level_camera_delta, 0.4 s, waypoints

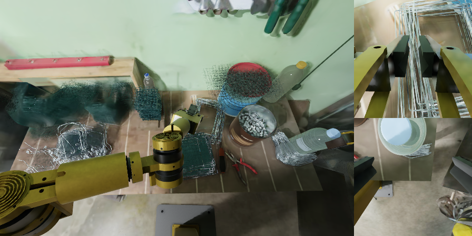R 501 449 111, -1 100 0, 100 1 3, 91. L 71 591 300, 26 78 57, 91 0 -42, 12. Camera 663, -2 91 42, 100 2 0

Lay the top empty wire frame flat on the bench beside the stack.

R500500500 L500502500500500500501
